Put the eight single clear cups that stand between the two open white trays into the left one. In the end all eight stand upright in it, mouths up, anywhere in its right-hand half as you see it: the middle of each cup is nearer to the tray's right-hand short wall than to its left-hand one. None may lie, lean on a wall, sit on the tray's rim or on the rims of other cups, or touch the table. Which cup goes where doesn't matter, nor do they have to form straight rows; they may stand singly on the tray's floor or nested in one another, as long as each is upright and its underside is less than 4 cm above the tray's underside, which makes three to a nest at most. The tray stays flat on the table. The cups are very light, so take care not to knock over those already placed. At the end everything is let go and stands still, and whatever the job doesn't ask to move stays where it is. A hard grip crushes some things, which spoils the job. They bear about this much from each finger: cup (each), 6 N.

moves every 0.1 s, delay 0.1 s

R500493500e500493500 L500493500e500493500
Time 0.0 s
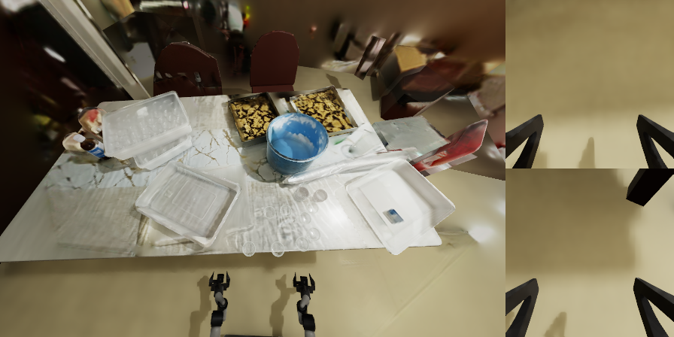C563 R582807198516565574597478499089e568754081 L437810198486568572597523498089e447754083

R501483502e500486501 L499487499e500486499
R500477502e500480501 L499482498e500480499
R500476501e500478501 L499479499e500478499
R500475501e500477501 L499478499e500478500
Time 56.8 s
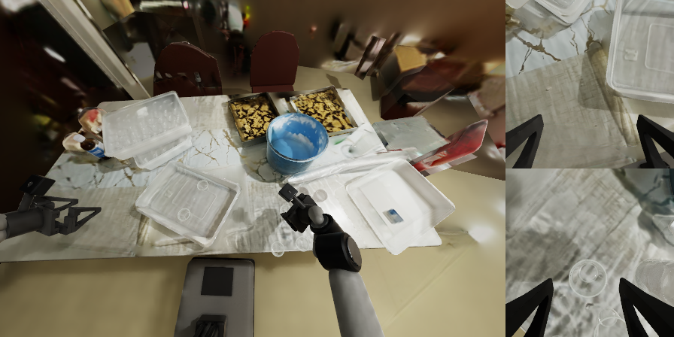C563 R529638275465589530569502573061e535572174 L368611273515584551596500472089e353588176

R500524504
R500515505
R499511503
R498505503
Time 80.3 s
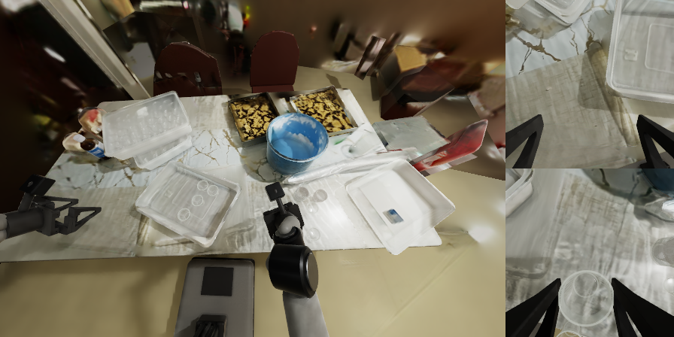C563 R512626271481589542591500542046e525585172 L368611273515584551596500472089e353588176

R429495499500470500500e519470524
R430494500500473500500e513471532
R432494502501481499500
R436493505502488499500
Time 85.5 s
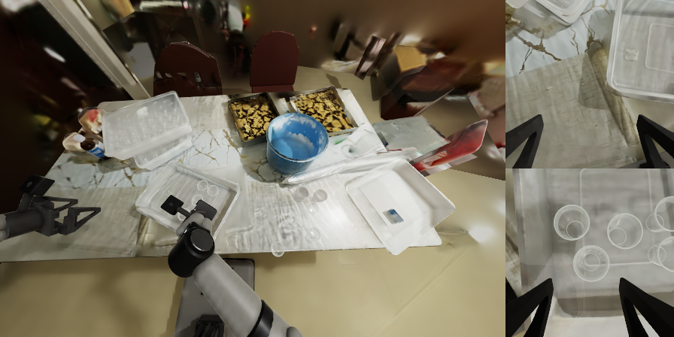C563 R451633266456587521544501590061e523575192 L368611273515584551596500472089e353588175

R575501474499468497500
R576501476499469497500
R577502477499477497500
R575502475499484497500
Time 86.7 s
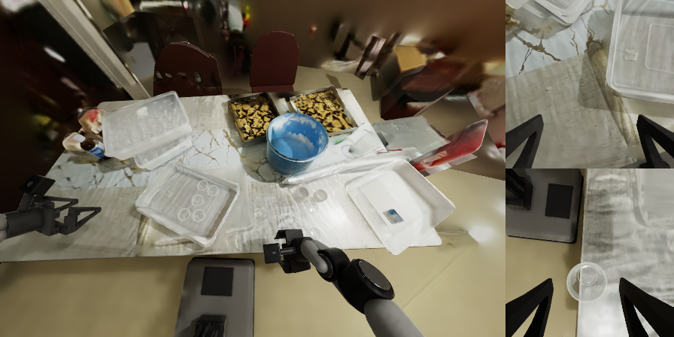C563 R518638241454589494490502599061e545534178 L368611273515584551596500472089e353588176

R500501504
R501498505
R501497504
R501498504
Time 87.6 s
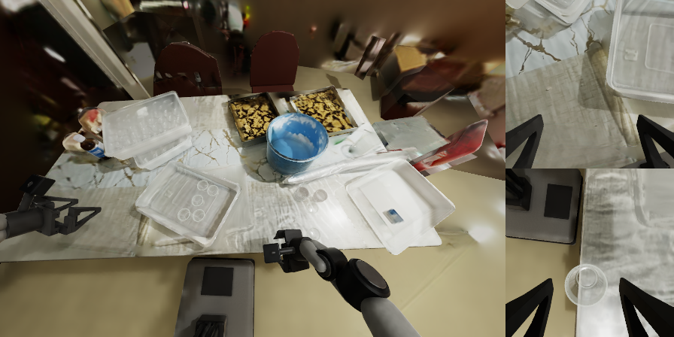C563 R518639242454588494490501599061e545536178 L368611273515584551596500472089e353588176

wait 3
R500503499
R500507499
R500513498
R499517497
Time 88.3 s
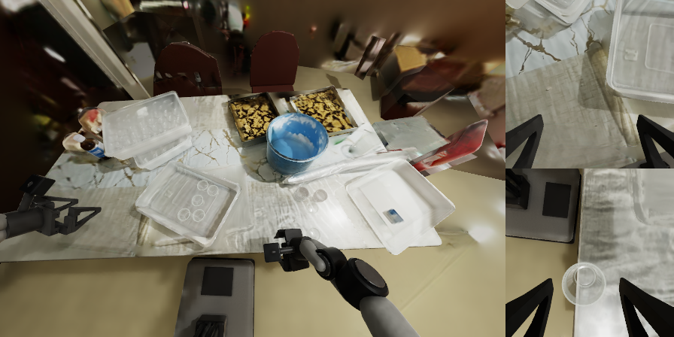C563 R519641243454589495490500600061e545538178 L368611273515584551596500472089e353588176

R498517497
R497514498
R497509498
R498505498
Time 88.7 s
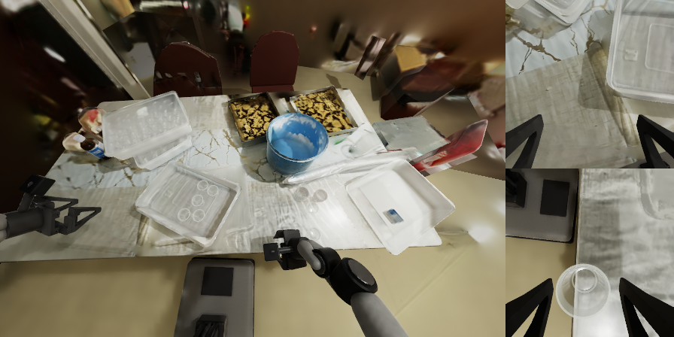C563 R518647243454589496491500600061e544543178 L368611273515584551596500472089e353588176

R499502497
R499501498
R499500498
R499500497
R500500497
R500500497
R500500497
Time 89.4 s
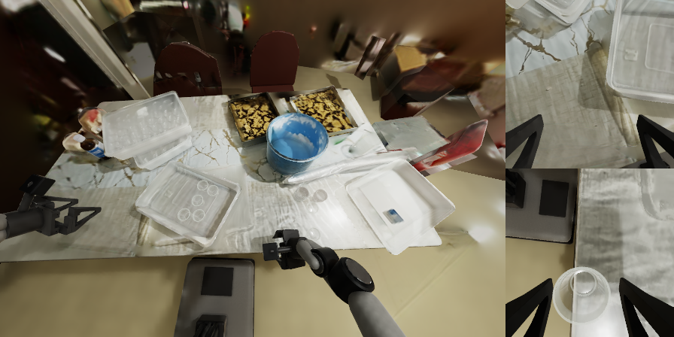C563 R518648243454589496491500600061e544544178 L368611273515584551596500472089e353588176

hold
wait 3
R500499500500500500494
R500499500500500500494
R500499500500500500488
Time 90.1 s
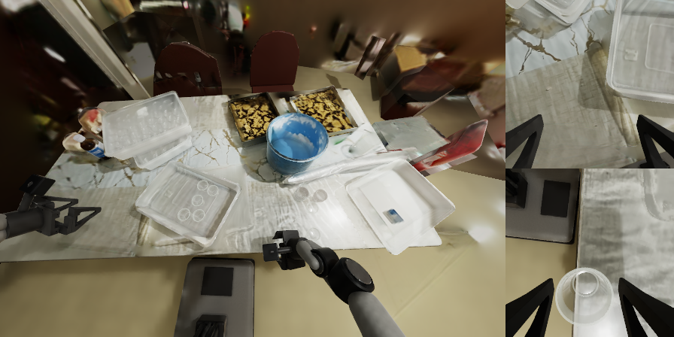C563 R518648242454588495490500600058e544545178 L368611273515584551596500472089e353588176

R500499500500500500490
R500499500500500500493
hold
hold
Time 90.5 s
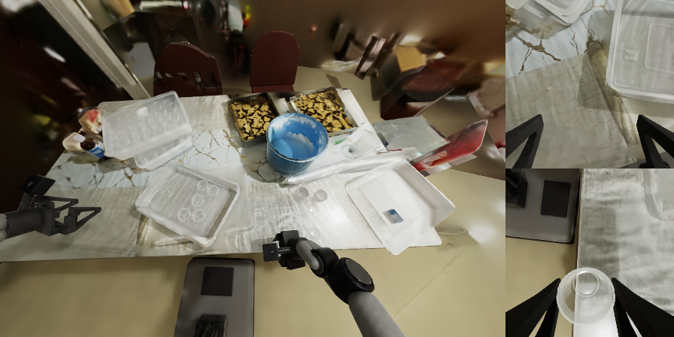C563 R518648242454588495490500600046e544544178 L368611273515584551596500472089e353588176

hold
R499496501
R499493501
R500476500
R502461500
R495447508501503499500
R486442515501506499500
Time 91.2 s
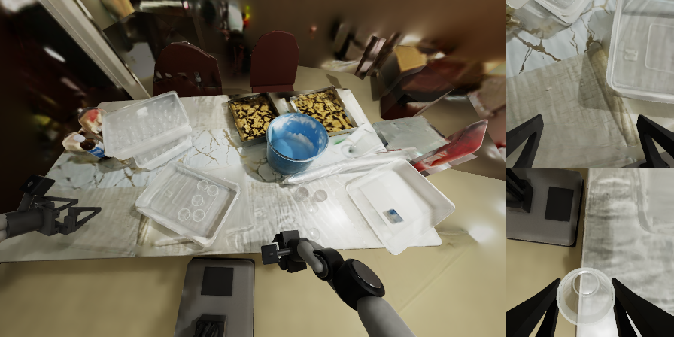C563 R516638242452588494489501599046e545536178 L368611273515584551596500472089e353588176

R464462524501508499500
R451484532501510498500
R436497534501511501500
R431499534501510503500
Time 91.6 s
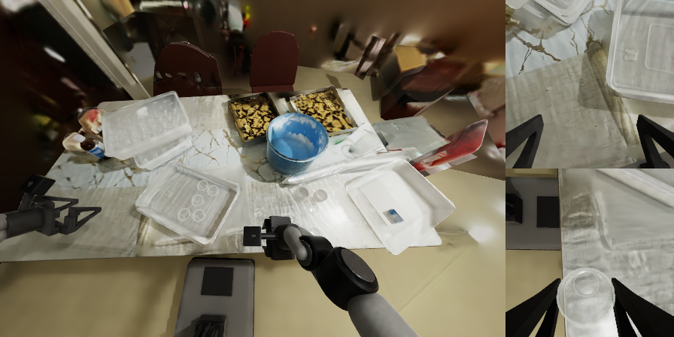C563 R503625252455589500502501600046e544531180 L368611273515584551596500472089e353588176

R434498536501511502500
R434495538502511501500
R432494538502509502500
R430496534501509502500
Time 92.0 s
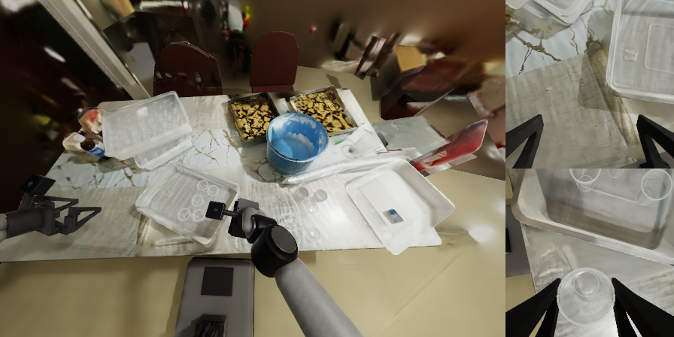C563 R479626266455589508518500598046e539551188 L368611273515584551596500472089e353588176

R440505531500508501500
R448512529501506501500
R470520519501504501500
R484522509501502501500
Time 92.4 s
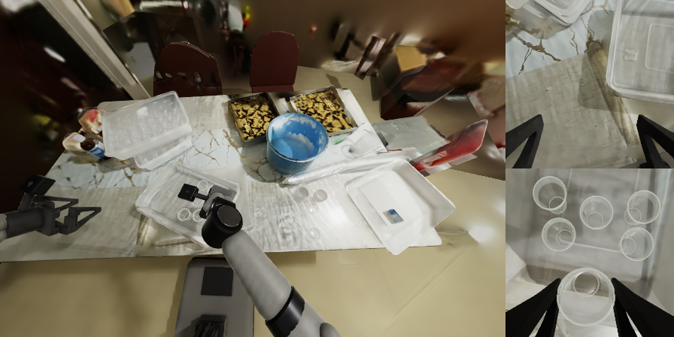C563 R458630277455589511527501596046e526566199 L368611273515584551596500472089e353588176

R496516503
R499511500
R496503499
R498501501
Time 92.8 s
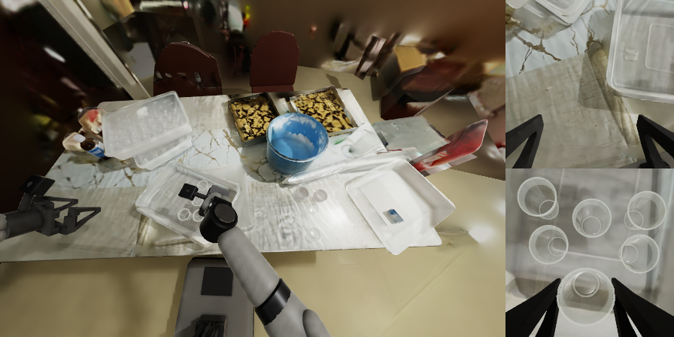C563 R457635279455589512529501596046e522569201 L368611273515584551596500472089e353588176

hold
hold
R499505501
R499510500
R498517498
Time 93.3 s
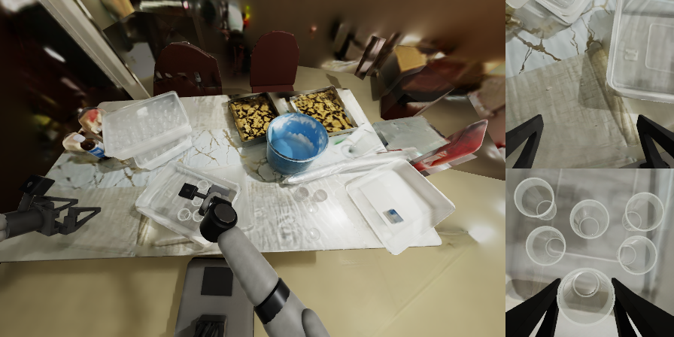C563 R457636279456589513529500596046e522570201 L368611273515584551596500472089e353588176

R498522497
R498522498
R497519499
R497512500
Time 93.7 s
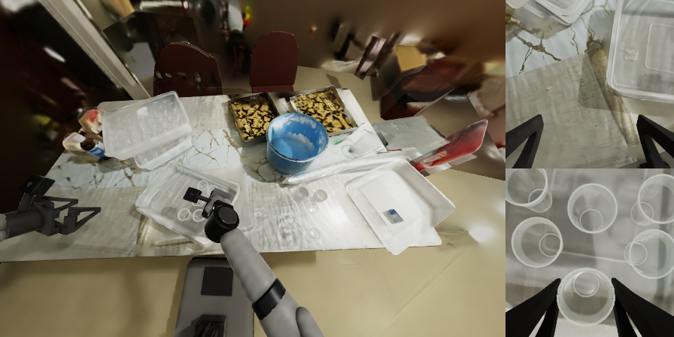C563 R457644279456589513529501596046e520573200 L368611273515584551596500472089e353588176

R497507500
R498503500
hold
hold
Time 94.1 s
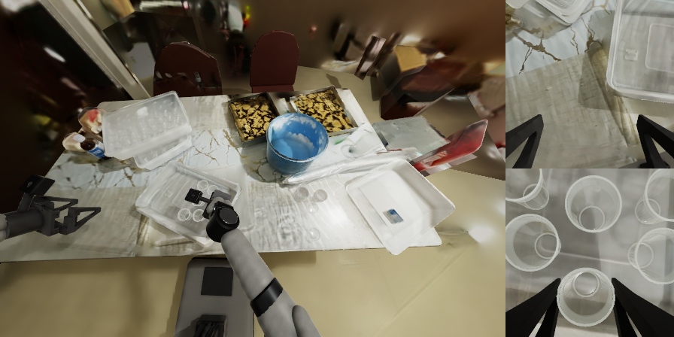C563 R456647279456589513529501596046e519574200 L368611273515584551596500472089e353588176

hold
hold
hold
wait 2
R500499500500501499517
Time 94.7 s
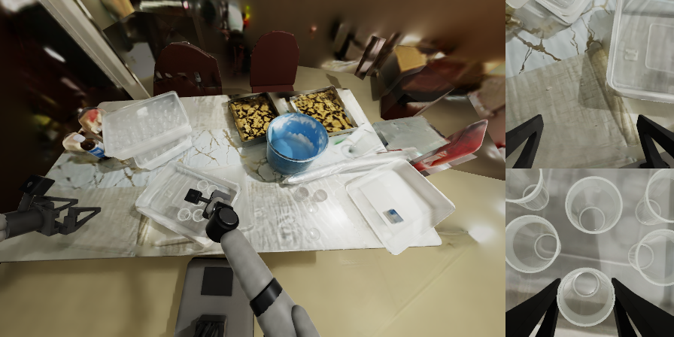C563 R456647279456589513529500596046e519574200 L368611273515584551596500472089e353588176

R500498500500501499517
R500495500500500500511
R501492501
R504476500
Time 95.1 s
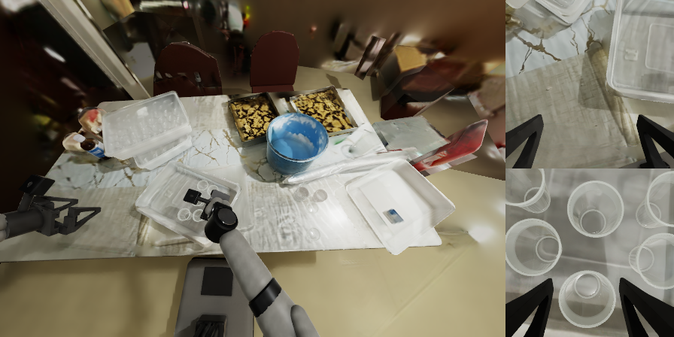C563 R455646279455588514528500596061e519574200 L368611273515584551596500472089e353588176

R508461499
R533461494
R556471490
R578489486499502497500
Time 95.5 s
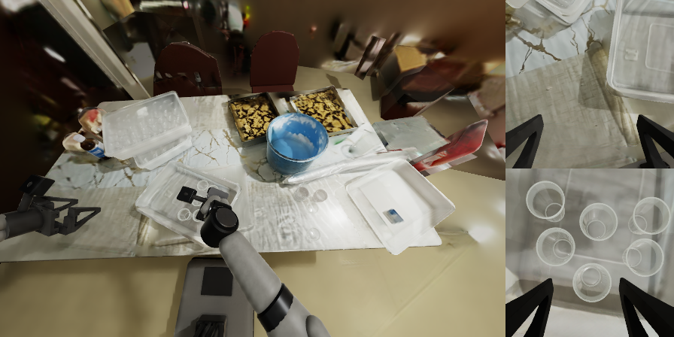C563 R459633277454588514527499596061e525568198 L368611273515584551596500472089e353588175

R578502479497502498500
R575506476497501499500
R576503479
R576501481
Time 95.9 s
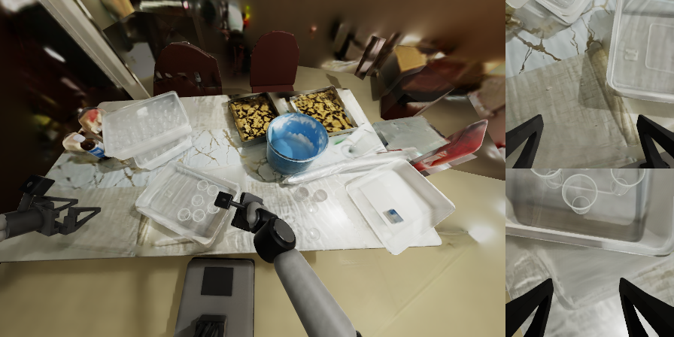C563 R488632271455588515529499596061e539555186 L368611273515584551596500472089e353588176

R577501481498502499500
R576501480498502499500
R576500481498502498500
R575499483499502498500
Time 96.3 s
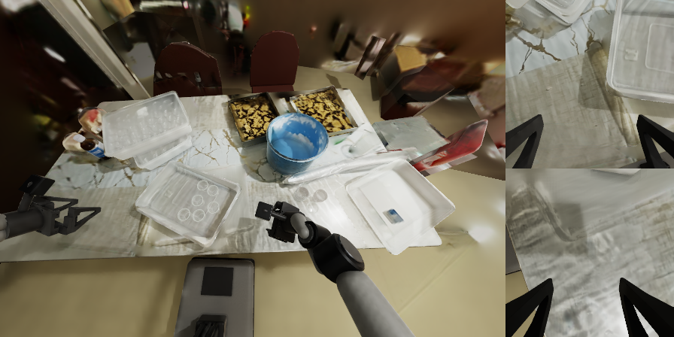C563 R516633264455588515530499595061e544542180 L368611273515584551596500472089e353588176

R573498483
R566500484
R560503486
R538511491
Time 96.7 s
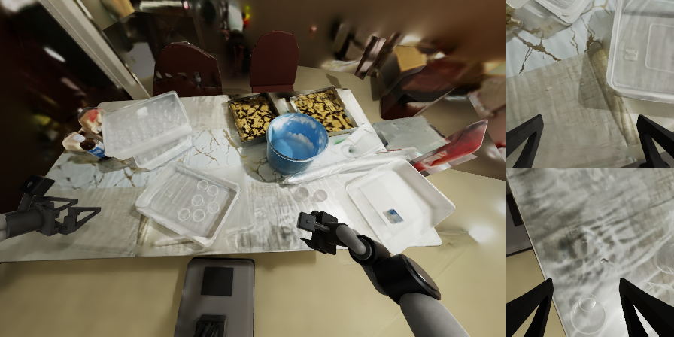C563 R544633257457589515531499595061e545538179 L368611273515584551596500472089e353588176

R520519496
R500516498
R498509499
hold
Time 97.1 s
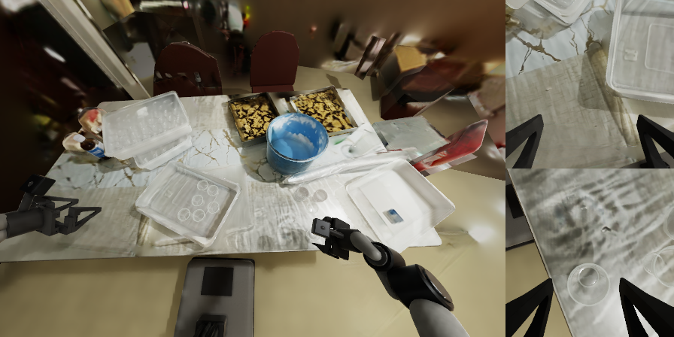C563 R552640254456589514532501595061e544546178 L368611273515584551596500472089e353588176

R501496503
R502495503
R501496503
R501495503
R501496503
R501496502
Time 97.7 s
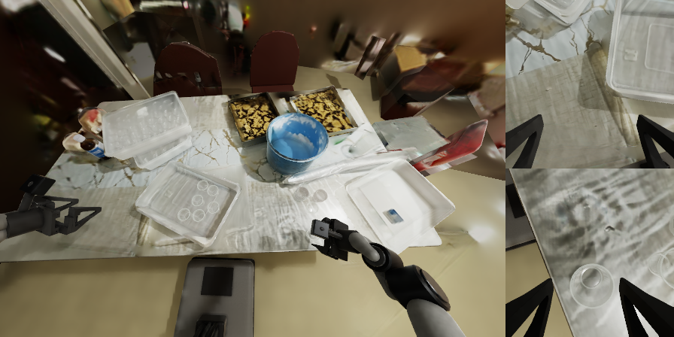C563 R552640253456589514532501595061e544547178 L368611273515584551596500472089e353588176

R501497501
hold
hold
R500503501
R500507502
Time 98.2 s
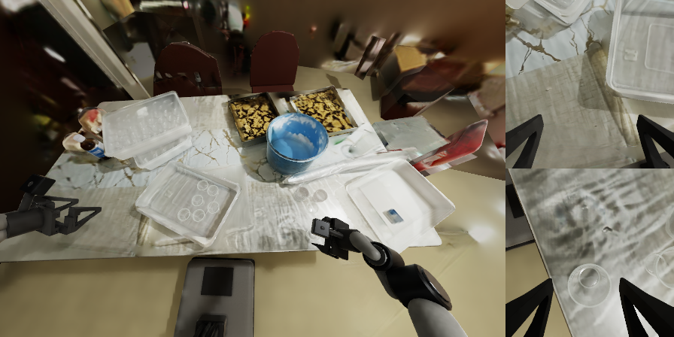C563 R552640254456589514532501595061e544547178 L368611273515584551596500472089e353588176

R500512502
R499516501
R499515501
R497512502
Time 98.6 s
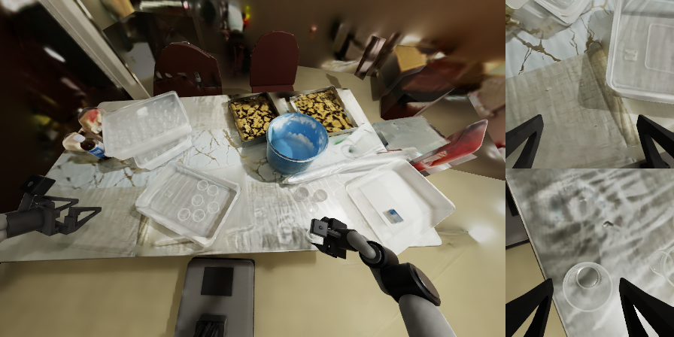C563 R553645254457589514532501595061e543552179 L368611273515584551596500472089e353588176

R498507502
R499504502
hold
hold
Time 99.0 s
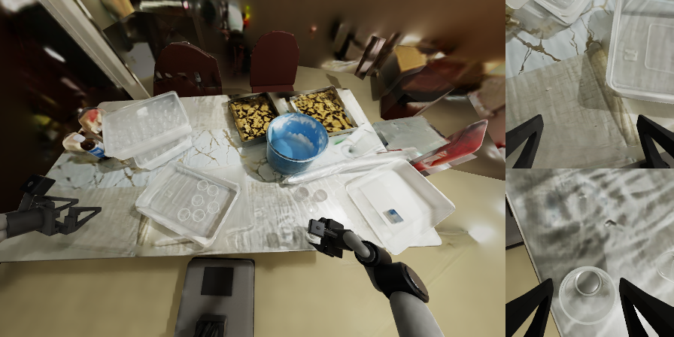C563 R553648254456589514532501595061e542555179 L368611273515584551596500472089e353588176

hold
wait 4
R500499500500500500494
R500499500500500500494
R500499500500500500488
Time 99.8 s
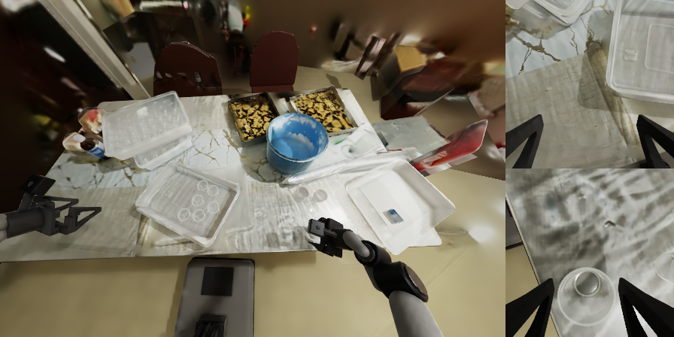C563 R553648255456589514532501595058e541556179 L368611273515584551596500472089e353588176

R500499500500500500490
R500499500500500500493
hold
hold
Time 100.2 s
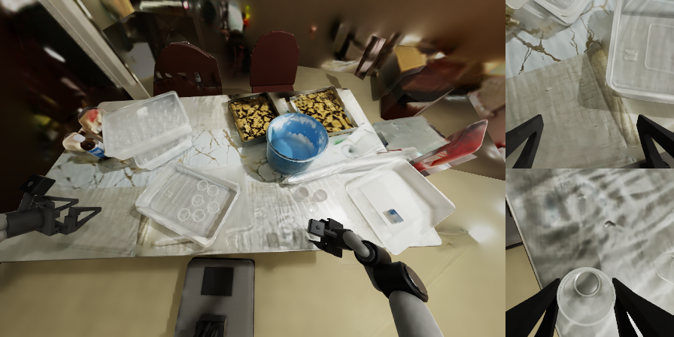C563 R553648255456589514532501595047e542555179 L368611273515584551596500472089e353588176

hold
R500496500
R500493500
R500475499
R502459498
R493448504500502498500
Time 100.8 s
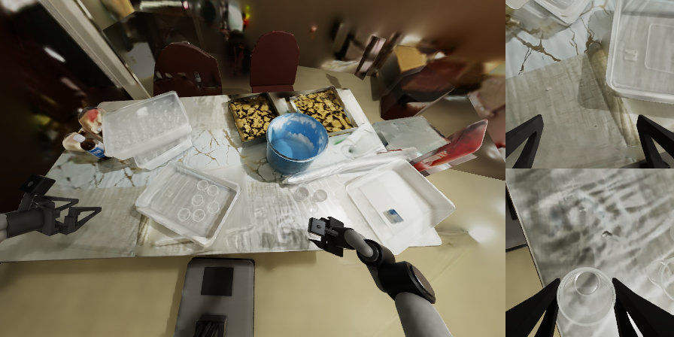C563 R550638256454587515530500595047e543547179 L368611273515584551596500472089e353588176

R481446509499503498500
R456466517499502499500
R444486524500503498500
R431500526501503500500
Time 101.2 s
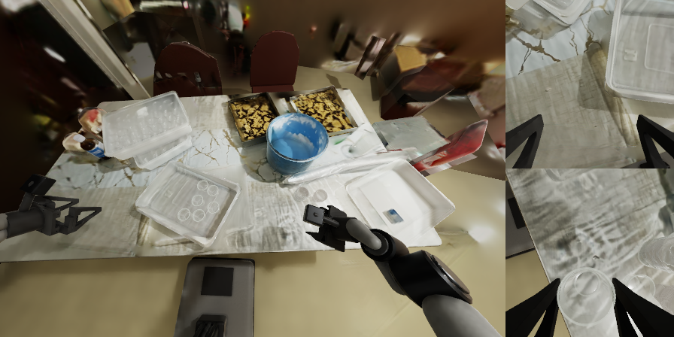C563 R540623262457589516534499594047e545533179 L369611273516584551596500472089e353588176

R427505524500503502500
R428503526500503501500
R427500529501503501500
R425497532502503502500
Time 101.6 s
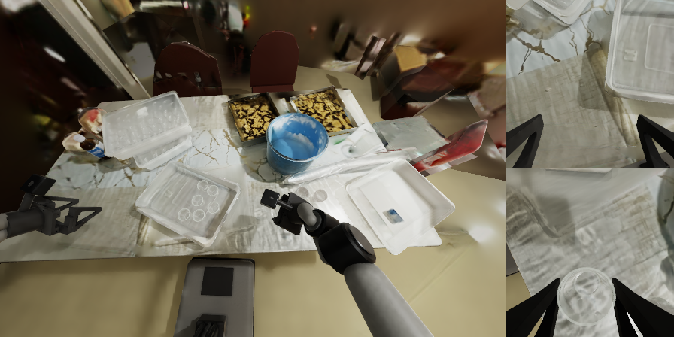C563 R514625272458589516538501593047e543544182 L369611273516584551596500472089e353588176

R425498530501503502500
R424498529501502501500
R424495531502502501500
R435504528
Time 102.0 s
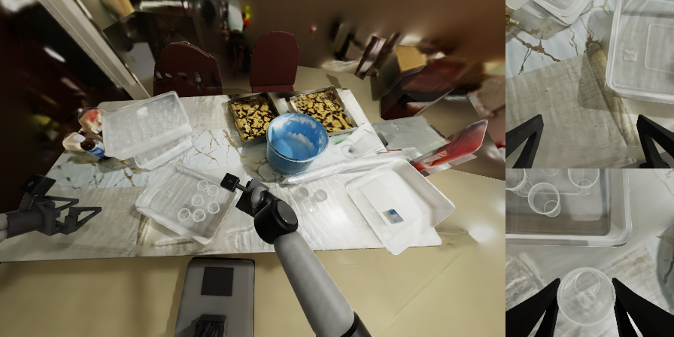C563 R486626283458589518542501591047e534559193 L369611273516584551596500472089e353588176

R443513524501502501500
R466523514
R481527506
R496521501
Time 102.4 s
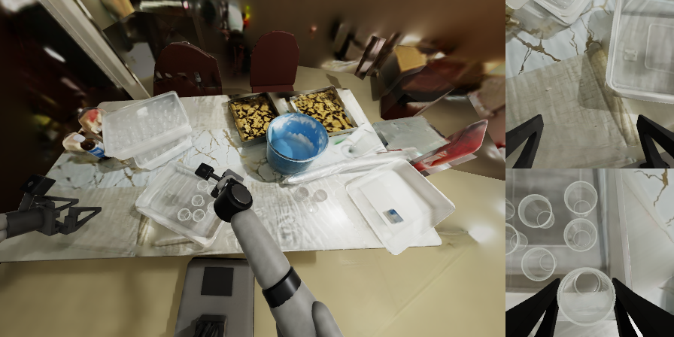C563 R468630292458588520543500590047e522567204 L368611273515584551596500472089e353588176

R499513498
R497505498
R497503499
R498502500
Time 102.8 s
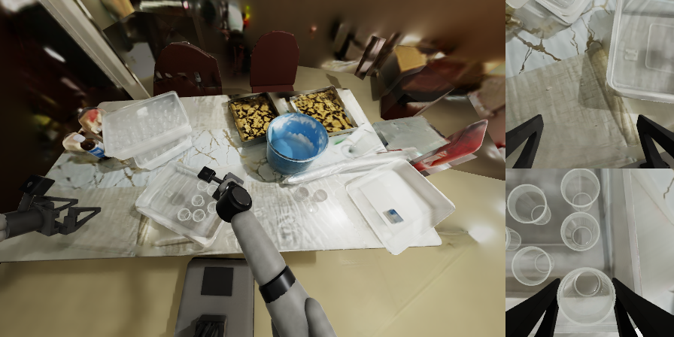C563 R468635292458589519544501590047e520569204 L368611273515584551596500472089e353588176

R498501500
R498502499
R498502499
R498501500
hold
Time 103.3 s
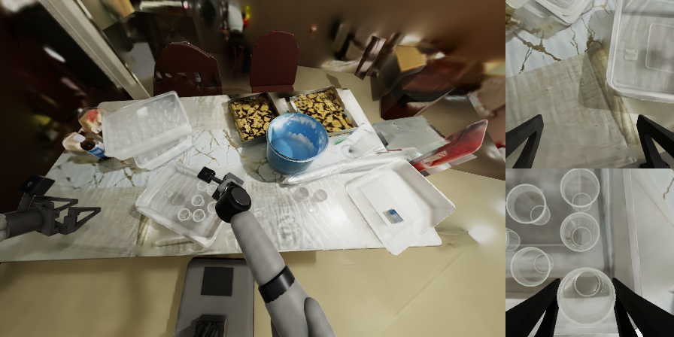C563 R468636292458589520544501590047e520569204 L368611273515584551596500472089e353588176

hold
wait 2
R500504500
R500509500
R499516499
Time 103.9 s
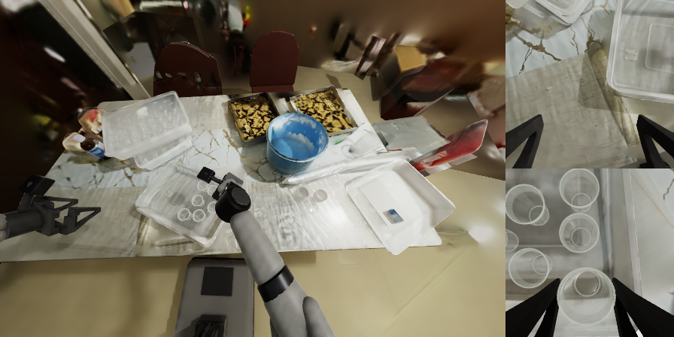C563 R468636292459589520544500590047e519570204 L368611273515584551596500472089e353588176

R499521498
R499521497
R499518498
R498511500
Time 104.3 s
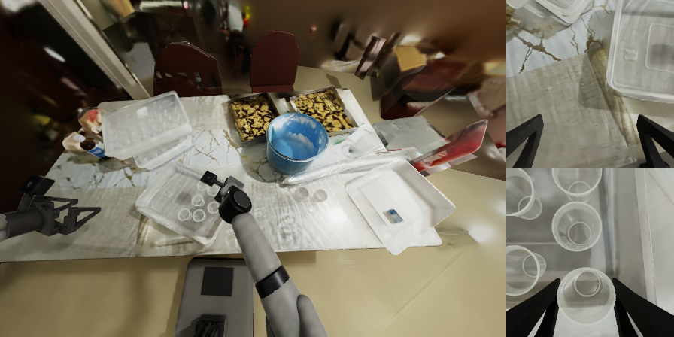C563 R468644292459589520544500590047e517572204 L368611273515584551596500472089e353588176

R498507500
R499503500
hold
hold
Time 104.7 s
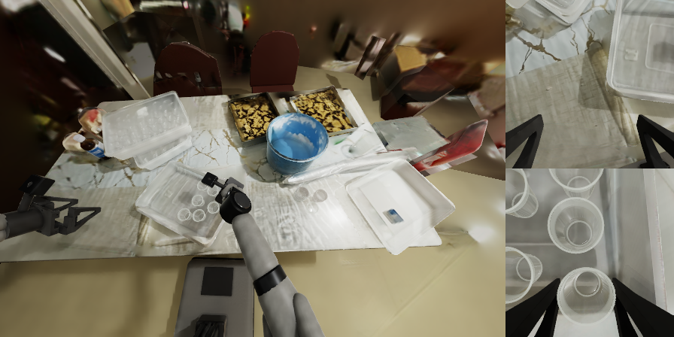C563 R467646292459589520544500590047e516573204 L368611273515584551596500472089e353588176

hold
R500499499500501500516
R500498499500501500516
R500495500500500500511
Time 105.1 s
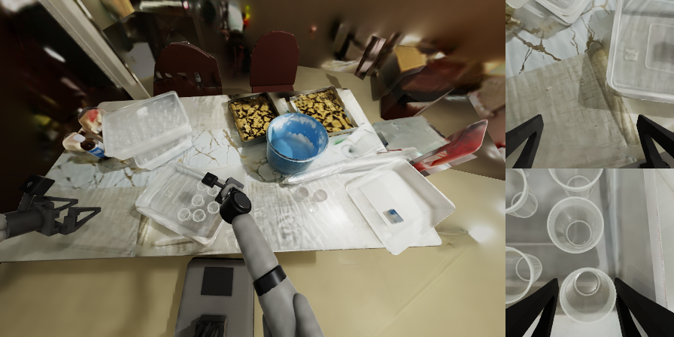C563 R467647292459589520544500590056e516573204 L368611273515584551596500472089e353588176

R501492501
R501475500
R502460499
R509442500499507500500
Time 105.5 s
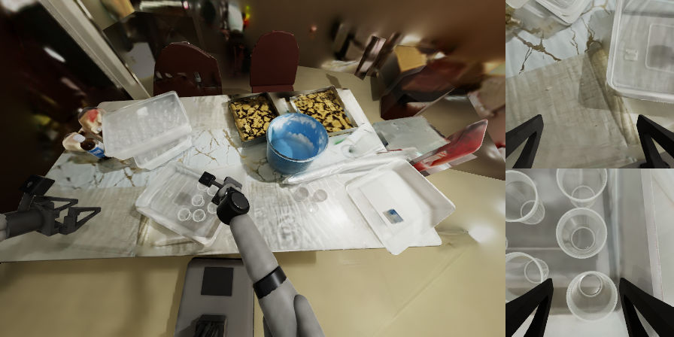C563 R466642292458588521543499590062e518572204 L368611273515584551596500472089e353588176

R515432500500514500500
R541452497500519500500
R565475495500522499500
R581500488498526498500
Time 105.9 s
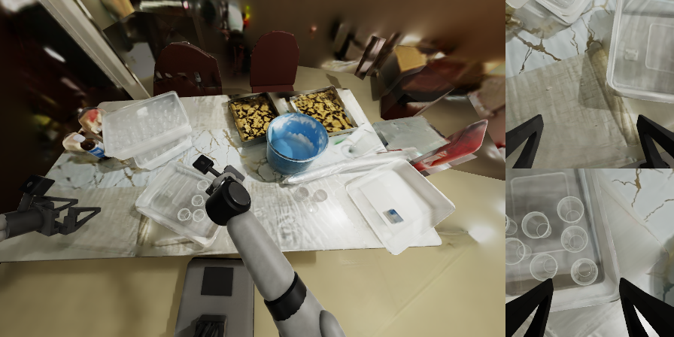C563 R474618293461587530559498581062e524568201 L368611273515584551596500472089e353588176

R576512481496526499500
R570509483497526501500
R572504486498527500500
R571503487498526500500
